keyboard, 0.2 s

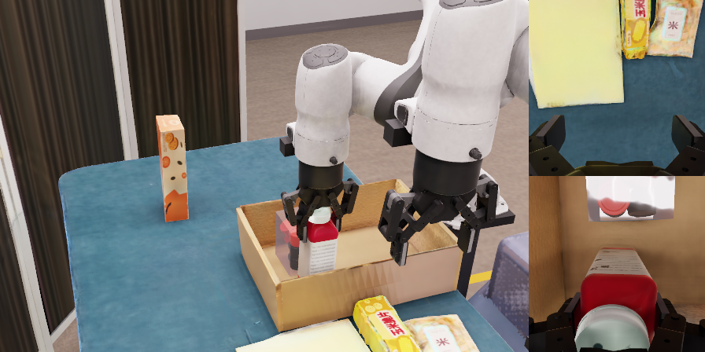R 95 652 917, 1 100 2, 94 -2 33, 51. L 212 490 640, 0 100 1, 96 0 28, 85. Camera 810, 0 51 86, 100 0 0

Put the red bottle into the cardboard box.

R> f5 x40
